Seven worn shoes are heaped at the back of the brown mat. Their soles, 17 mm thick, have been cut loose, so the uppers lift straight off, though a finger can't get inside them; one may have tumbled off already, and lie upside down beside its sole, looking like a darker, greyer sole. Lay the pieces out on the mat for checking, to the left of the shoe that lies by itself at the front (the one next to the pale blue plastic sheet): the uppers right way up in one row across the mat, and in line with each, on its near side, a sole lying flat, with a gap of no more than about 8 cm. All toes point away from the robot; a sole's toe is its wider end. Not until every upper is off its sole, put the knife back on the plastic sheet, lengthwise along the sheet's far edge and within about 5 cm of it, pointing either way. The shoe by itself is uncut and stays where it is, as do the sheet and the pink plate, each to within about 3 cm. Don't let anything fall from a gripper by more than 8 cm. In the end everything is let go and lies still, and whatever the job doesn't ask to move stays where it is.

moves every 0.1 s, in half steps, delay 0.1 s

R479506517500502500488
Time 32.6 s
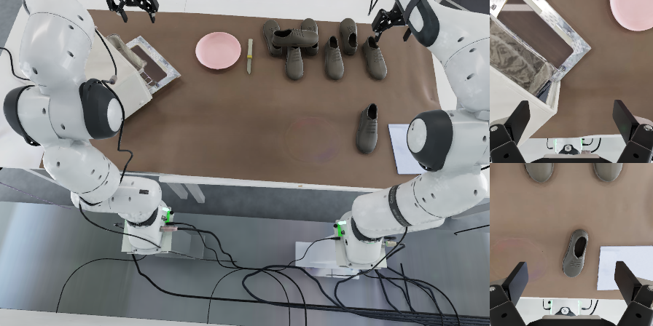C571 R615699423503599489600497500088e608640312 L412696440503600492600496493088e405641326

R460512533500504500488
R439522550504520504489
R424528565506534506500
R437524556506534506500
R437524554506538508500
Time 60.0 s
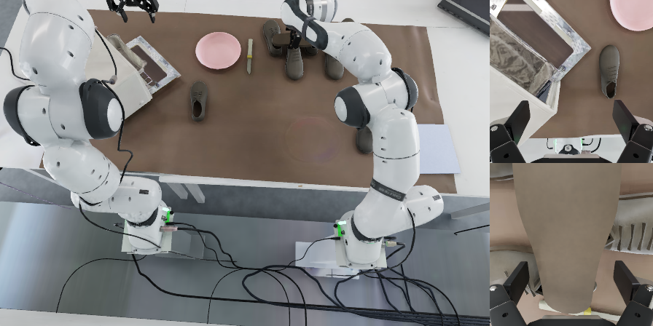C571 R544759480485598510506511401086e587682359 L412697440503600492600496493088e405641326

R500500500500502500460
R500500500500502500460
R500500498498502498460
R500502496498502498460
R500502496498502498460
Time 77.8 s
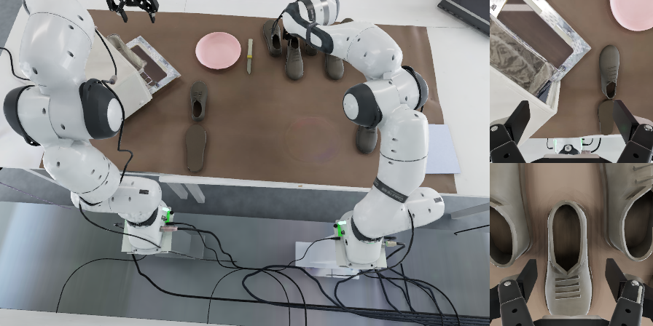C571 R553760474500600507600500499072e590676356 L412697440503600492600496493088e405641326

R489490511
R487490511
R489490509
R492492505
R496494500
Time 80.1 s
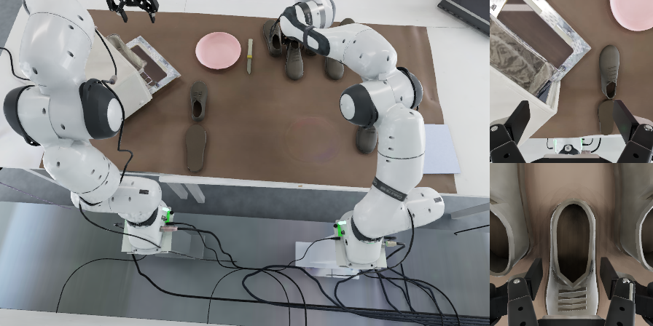C571 R551766474500600505600500500062e589680358 L412697440503600492600496493088e405641326

R503526508
R505526508
R505522508
R505516510
R505512510
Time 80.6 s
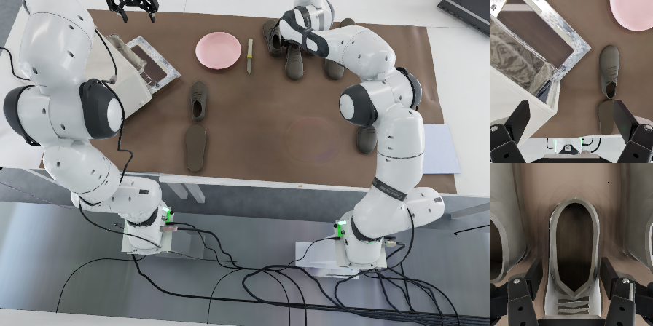C571 R551770474500600505600500501062e589680358 L412697440503600492600496493088e405641326

R505508510
R505508510
R505508510
R505508508
R504506506
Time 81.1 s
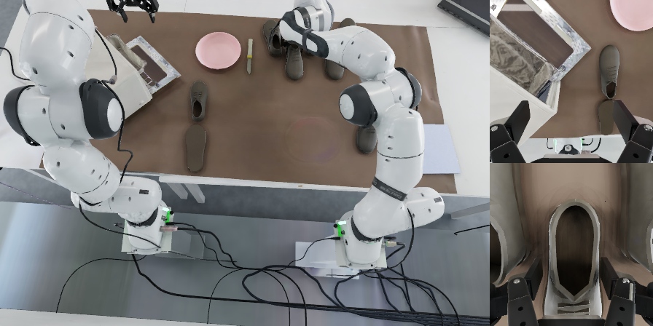C571 R551770474500600506600500500062e589680359 L412696440503600492600496493088e405641326

R504504504
hold
hold
hold
hold
R500498500502502498460
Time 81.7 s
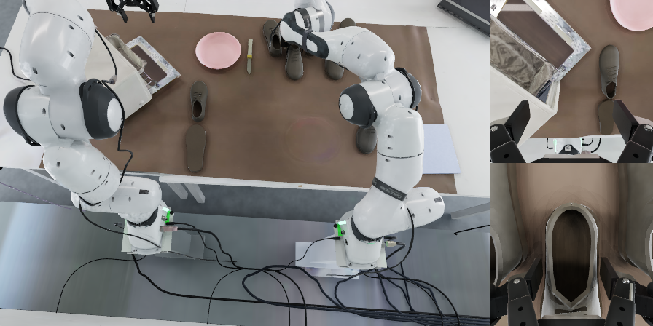C571 R552771475500600506600500500062e589681359 L412696440503600492600496493088e405641326

R500498500502502498460
R500498498500502498460
R500498498500502498460
R500450498500502498460
R500402498500502498460
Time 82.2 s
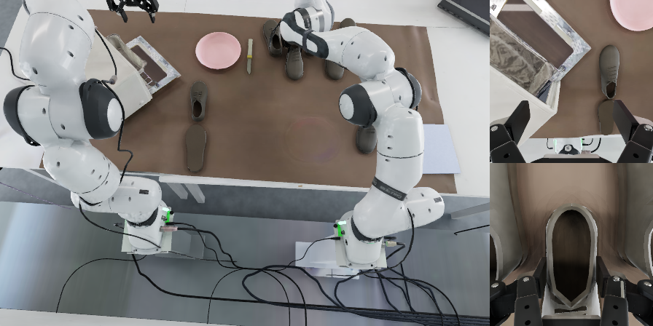C571 R552770475500600507600500500051e589680358 L412696440503600492600496493088e405641326

R498404496
R498422496
R496456494
R496482496
R496494496
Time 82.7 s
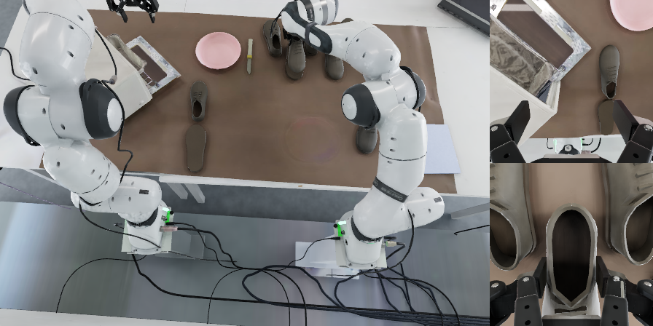C571 R552759475500600508600500500051e589677357 L412696440503600492600496493088e405641326

R496494498
R496494500
R496492502
R496494504
R498498504
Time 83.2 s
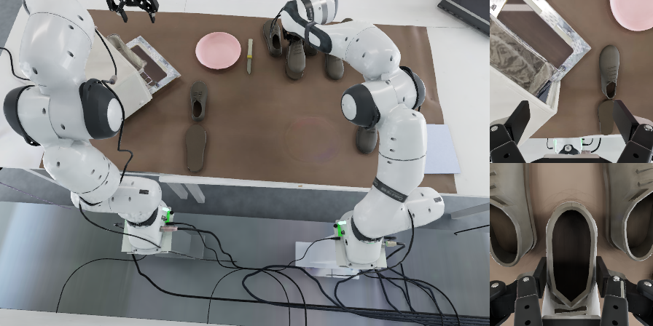C571 R552758474501600507600499499051e589677357 L412696440503600492600496493088e405641326

R498502504
R500504504
R500504502
hold
hold
